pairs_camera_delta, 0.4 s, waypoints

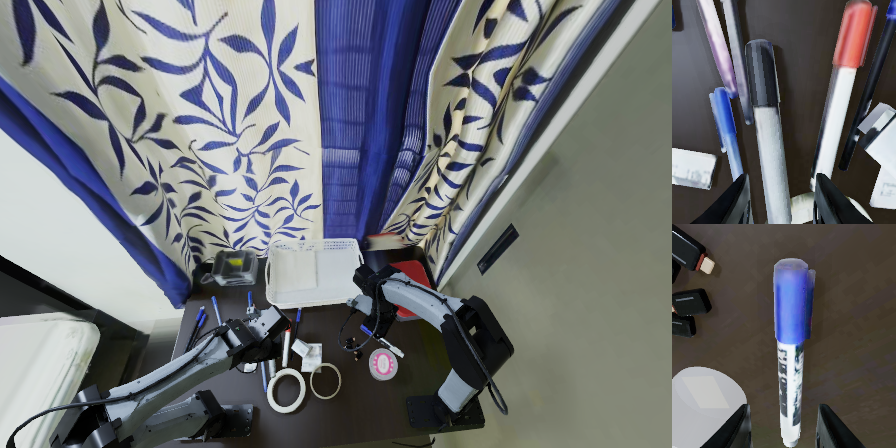R 132 328 813, 3 78 62, 58 -52 63, 34. L -194 359 766, 1 45 89, 98 -16 7, 33. Camera 901, 0 -63 -78

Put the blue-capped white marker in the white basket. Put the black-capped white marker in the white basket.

R: position x=+0 y=+0 z=+0 grip=+1 | L: position x=-14 y=+16 z=-5 rotation rx=-3.2 ry=-2.4 rz=+0.8 grip=+1
